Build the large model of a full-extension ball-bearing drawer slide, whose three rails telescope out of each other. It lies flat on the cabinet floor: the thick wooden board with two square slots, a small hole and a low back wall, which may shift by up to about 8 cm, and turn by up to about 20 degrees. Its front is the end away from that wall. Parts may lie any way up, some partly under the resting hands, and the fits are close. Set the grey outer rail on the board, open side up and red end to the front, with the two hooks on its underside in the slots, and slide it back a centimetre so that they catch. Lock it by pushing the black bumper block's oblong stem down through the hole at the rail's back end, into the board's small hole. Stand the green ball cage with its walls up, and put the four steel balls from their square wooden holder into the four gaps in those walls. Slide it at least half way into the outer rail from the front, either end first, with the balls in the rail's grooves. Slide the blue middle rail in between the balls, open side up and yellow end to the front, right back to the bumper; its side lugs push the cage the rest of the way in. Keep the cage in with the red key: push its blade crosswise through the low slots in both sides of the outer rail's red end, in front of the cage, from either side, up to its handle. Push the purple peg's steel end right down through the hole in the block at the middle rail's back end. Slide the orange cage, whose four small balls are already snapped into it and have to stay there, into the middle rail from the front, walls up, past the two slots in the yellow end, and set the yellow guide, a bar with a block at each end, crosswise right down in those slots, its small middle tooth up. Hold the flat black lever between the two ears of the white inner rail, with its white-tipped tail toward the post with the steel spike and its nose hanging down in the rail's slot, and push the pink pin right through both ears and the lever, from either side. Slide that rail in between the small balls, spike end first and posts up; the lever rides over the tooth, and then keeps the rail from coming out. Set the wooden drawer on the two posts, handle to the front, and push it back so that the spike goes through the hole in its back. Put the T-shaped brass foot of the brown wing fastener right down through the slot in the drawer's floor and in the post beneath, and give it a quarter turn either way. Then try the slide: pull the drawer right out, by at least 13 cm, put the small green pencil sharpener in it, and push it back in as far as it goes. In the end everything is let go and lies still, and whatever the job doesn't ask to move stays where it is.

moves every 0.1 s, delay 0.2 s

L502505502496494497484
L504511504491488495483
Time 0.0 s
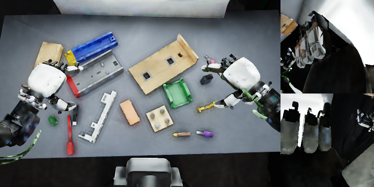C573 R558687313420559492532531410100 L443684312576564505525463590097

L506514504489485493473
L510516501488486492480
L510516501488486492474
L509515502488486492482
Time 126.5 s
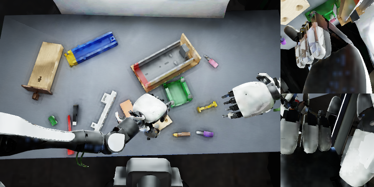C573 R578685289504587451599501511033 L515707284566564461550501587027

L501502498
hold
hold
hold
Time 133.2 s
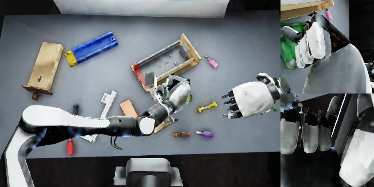C573 R578685289504587451599501511034 L521709320487594531594502535014

L505495500
L505495500
L505495500
L504496499
L503497499
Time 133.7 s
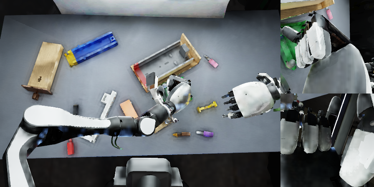C573 R578685289504587451599501511034 L522709320487594531594502535014

L502498500
hold
hold
hold
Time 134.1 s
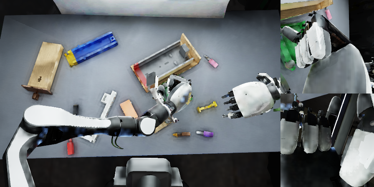C573 R578685289504587451599501511034 L522709320487594532594501535014

L501501500
L502502500
L502504499
L501507499
L500508501
L499509501
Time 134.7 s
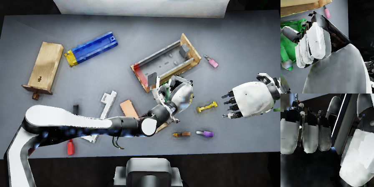C573 R578685289504587451599501511034 L523709320488594532594500534014

L499506499500500500530
L499504498499500500530
L499504498499500500521
L499503499499500500513
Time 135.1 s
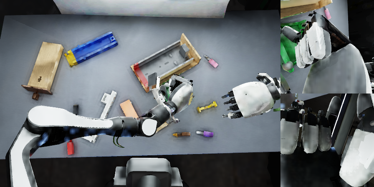C573 R578685289504587451599501511034 L524710320488594533594500534019

L499503499499499501509
L498502500500499501507
L499502500500500500506
L499501500500500500505
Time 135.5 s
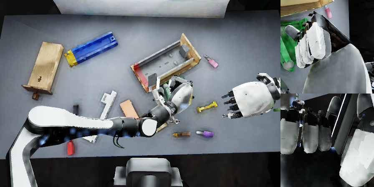C573 R578685289504587451599501511034 L524711320488594532594500534031

hold
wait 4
R488506508507498501496 L500494500
R477511517513496502500 L500489500
R480509513509497502500 L500490500
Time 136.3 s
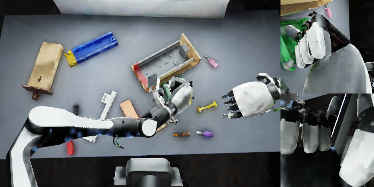C573 R577685290504588452599501511034 L523711320488594532594501534032

R480510511508497502500 L496480500499499498500
R477512515512497502500 L490470500499497497500
R478511513510497502500 L489470502500496497500
R478510511509497503500 L480474505499493495500
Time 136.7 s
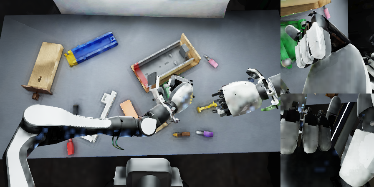C573 R570689296504594467599502516034 L523706319488594531594500535032

R477511514511497503500 L473477504497491493500
R477512514510497502500 L468478504497491494500
R474512514510497503495 L463480506498490493500
R472512515511496503495 L461481507498489492500
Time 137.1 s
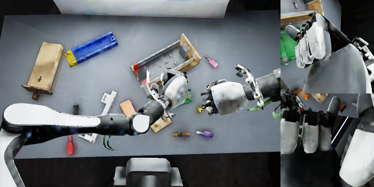C573 R562693302502598482598501521034 L516697320493596527590495543032

R475511512509497503500 L465484507499490494500
R475512513510497503500 L464488507498489494500
R473513516512497503500 L462491506498488492500
R477513513509497503500 L468493505499491494500
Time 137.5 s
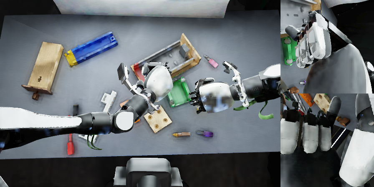C573 R553696308499600499597501526031 L503691322500598522582488556032

R479516510507497502500 L464494506499490495500
R481521510508498502500 L462496505497489492500
R485519508506499502500 L467497504498491494500
R491512501 L464496506499490495500
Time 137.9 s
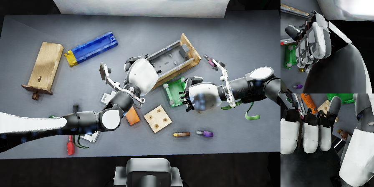C573 R545701314495599514595500531031 L492689323509598518571481567032

R496505500 L462496505498489493500
L468497504499491495500
L464496506499490495500
L463496505498489492500
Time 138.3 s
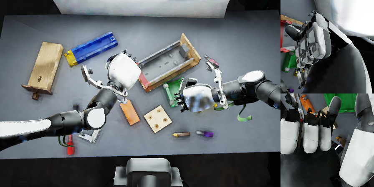C573 R542705315494598517595500531031 L479688325517597516559477577032

L468497504498491494500
L465497505498490495500
L463497505497489493500
L467497505498491495500
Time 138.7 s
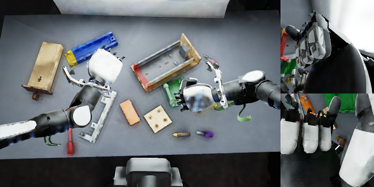C573 R542705315494598517595500531031 L467687327525596516545474585032

L463496506499490495500
L461497506498488493500
L465497505498490495500
L465496506498490495500
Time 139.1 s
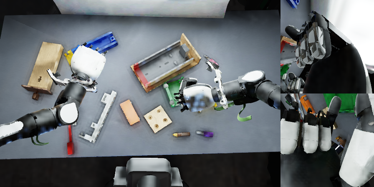C573 R542705315494598517595501531031 L456687328534593515531473591032

L467497504497491494500
L469498503497491495500
L477498503499494498500
L482499503499495498500
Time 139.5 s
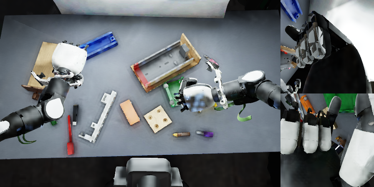C573 R542705315494598517595501531031 L445686330541590517517475595032

L484499502499496497500
L486499501499496497500
L486499501499496499500
L488499502499497498500
